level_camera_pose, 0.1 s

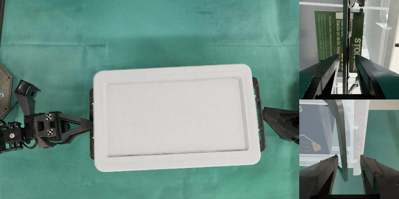R 237 640 88, -94 4 34, -4 -100 1, 26. L -134 679 72, 98 3 17, 3 -100 4, 18. Camera 790, -1 98 18, 100 1 0
R559660272406504534496400501026 L466670268598503517503400504018

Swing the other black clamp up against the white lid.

R559660272406504533497400501026 L464666268598504517504400502017
